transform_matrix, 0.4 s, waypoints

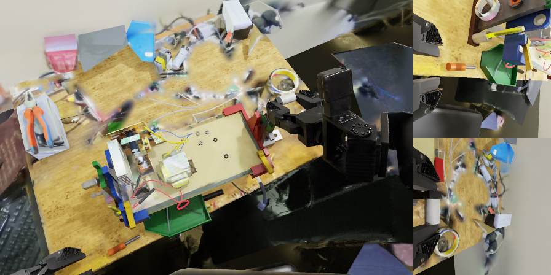R 474 -229 223, 81 11 -58, 15 -99 2, 47. L 228 306 55, 27 -76 -59, -94 -33 0, 31. Camera 157 24 823, 40 -9 -91, -21 -98 0
right matrix: 0.566 0.152 0.810 0.474 0.102 -0.988 0.115 -0.229 0.818 0.017 -0.575 0.223; gripper: 0.047
left matrix: 0.192 -0.944 0.268 0.228 -0.563 -0.330 -0.758 0.306 0.804 -0.005 -0.595 0.055; gripper: 0.031

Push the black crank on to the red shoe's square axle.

right matrix: 0.569 0.165 0.806 0.471 0.101 -0.986 0.131 -0.224 0.816 0.006 -0.578 0.222; gripper: 0.062
left matrix: 0.192 -0.944 0.268 0.228 -0.563 -0.329 -0.758 0.306 0.804 -0.005 -0.595 0.055
